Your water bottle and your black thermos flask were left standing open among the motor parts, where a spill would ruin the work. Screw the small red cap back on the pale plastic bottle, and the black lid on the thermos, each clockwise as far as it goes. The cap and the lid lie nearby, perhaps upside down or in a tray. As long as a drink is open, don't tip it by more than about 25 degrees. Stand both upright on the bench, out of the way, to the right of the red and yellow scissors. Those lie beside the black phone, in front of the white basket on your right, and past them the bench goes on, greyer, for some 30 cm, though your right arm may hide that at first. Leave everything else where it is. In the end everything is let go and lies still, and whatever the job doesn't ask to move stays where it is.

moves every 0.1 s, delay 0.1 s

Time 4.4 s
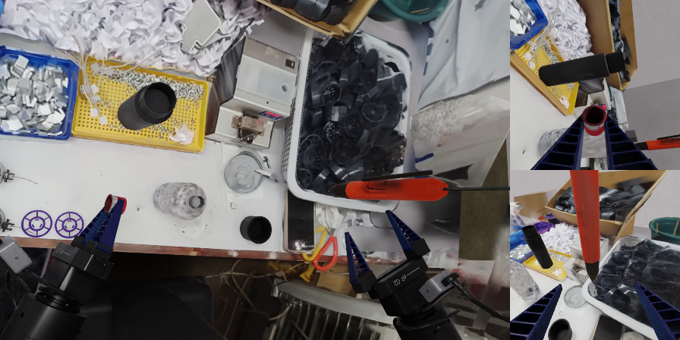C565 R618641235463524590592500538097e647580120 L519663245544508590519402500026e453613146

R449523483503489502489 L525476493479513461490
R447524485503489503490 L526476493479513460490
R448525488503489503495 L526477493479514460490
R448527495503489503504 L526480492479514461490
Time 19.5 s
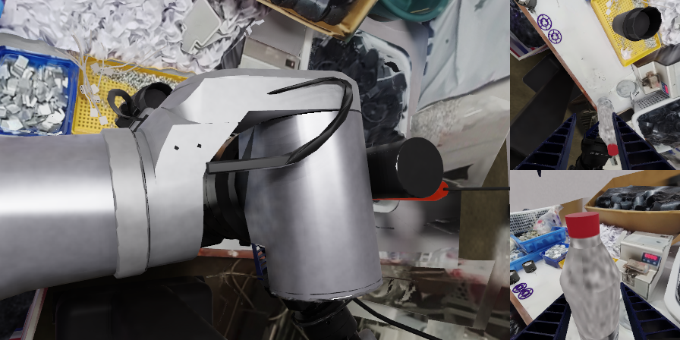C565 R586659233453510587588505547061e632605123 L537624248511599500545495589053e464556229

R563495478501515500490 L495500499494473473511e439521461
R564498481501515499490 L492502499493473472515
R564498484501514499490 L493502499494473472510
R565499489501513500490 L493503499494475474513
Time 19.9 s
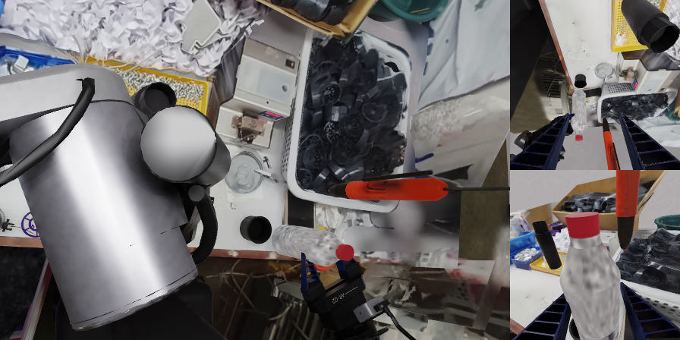C565 R610659226471511595596505529061e627597116 L535624248546589504508491599070e445561215

R566500492502512500490 L494502497494478476509
R566501494502511499490 L495502499496484484507
R565501496502511499490 L496502498497490491500
R565500497502511499490 L499500499499496495500
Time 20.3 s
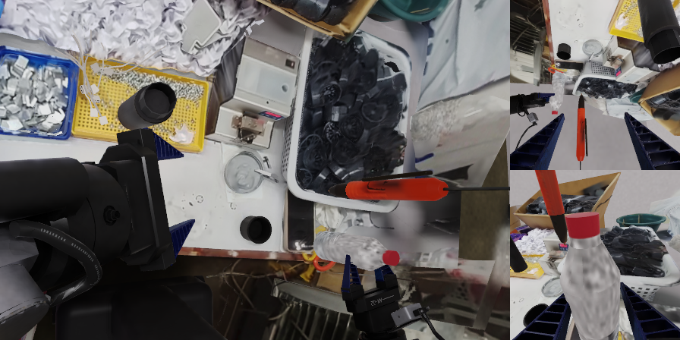C565 R638661222489511599599505511061e628597116 L533625248567572515478499598082e434560198

R565500497502511500490
R566500497502511500490
R566500497501511499490
R563502499501511499490
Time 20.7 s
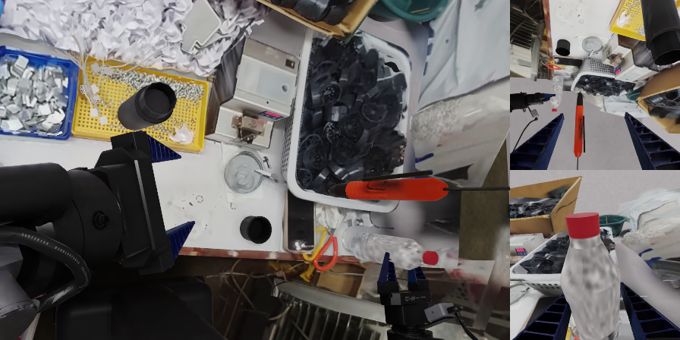C565 R666663220507511599600505493061e632601120 L533625248569571516477500597082e433560196

R561503501502511499490
R556506506502511499490
R551508511502511499490
R540511513502510500490
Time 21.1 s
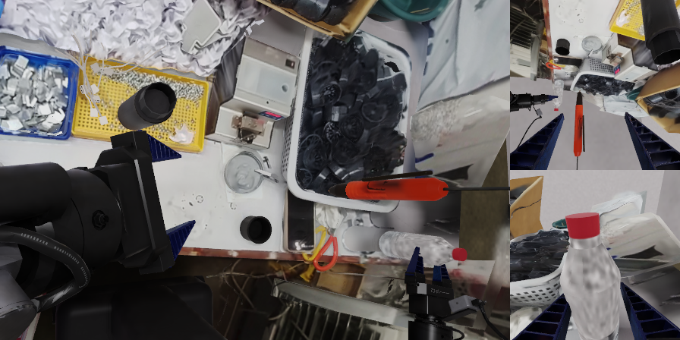C565 R692667221524511596597504475061e638606127 L533625248569571516476500597082e433560196

R533511512502508500490
R520510509502505499490
R510507507
R502504505
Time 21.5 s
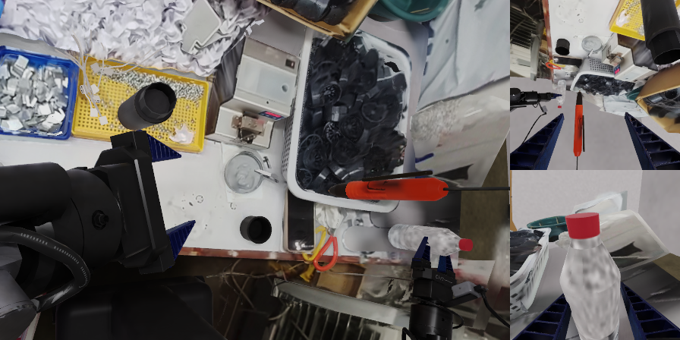C565 R704674224534511593594504465061e640613136 L533625248569571517476500597082e433560196

R499501504
R498501503
R498500503
R497500503
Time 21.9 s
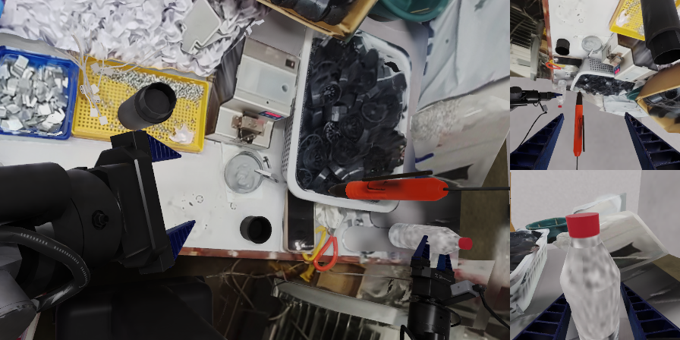C565 R705674224535509593594504465061e641614138 L533625248569571517476500597082e433560196

R497500503
R497500503
R497500503
R497500503
R497500502
R497500502500500500526
R497500503500500500526
R497499502501499500521
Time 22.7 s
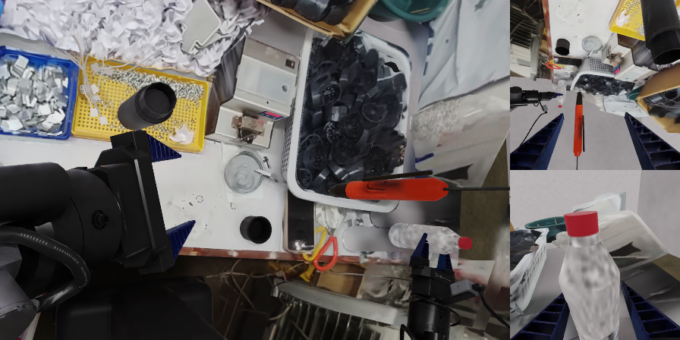C565 R705675224535510593593504464074e641614138 L533625248569571517476500597082e433560196

R498498502
R499499502
R499499502
R499499502
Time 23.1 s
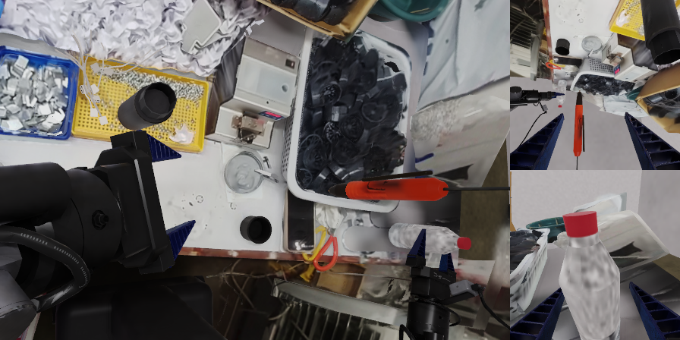C565 R704674225534509593594504465086e640614138 L533625248569571517476500597082e433560196

hold
hold
R498500495
R496499490
R490499477499500500505
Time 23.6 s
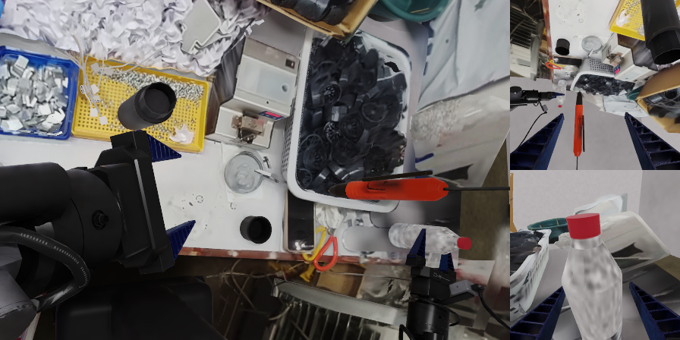C565 R703674223534509594594505466086e639613136 L533625248569571517476500597082e433560196

R485497468499500500505
R473497468498497500500
R461497474497493499500
R446498484495489499500
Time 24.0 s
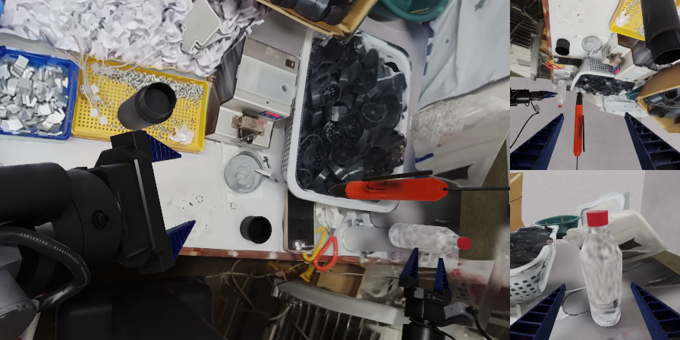C565 R695673213531511595595503469090e635610129 L533625248569571517476500597082e433560196

R436499491494487499500
R431499496493486500500
R430500498491487500500
R430502502488489500500
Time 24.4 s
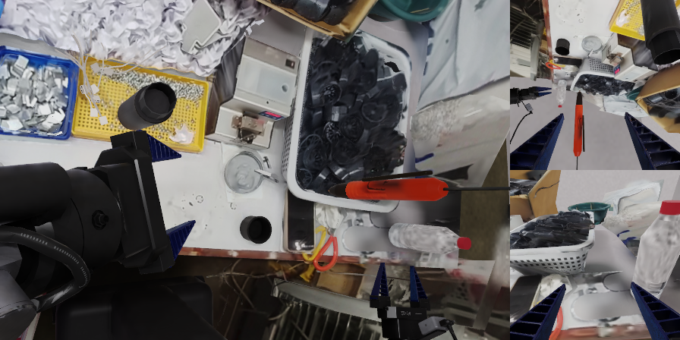C565 R668673209512520597599500487090e628600118 L533625248569571517476500597082e433560196

R430503505486491501500
R430503508485493501500
R430504509484494501500
R431505511484494501500
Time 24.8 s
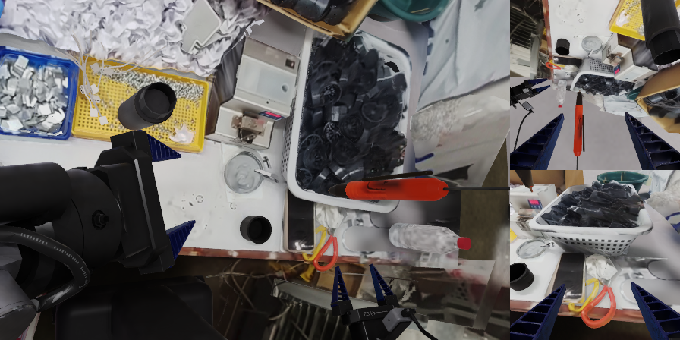C565 R635677210500545589600498501090e623590111 L533625248569571517476500597082e433560196

R433506513484494501500
R437510516484495501500
R440513520484496501500
R446514521486496501500
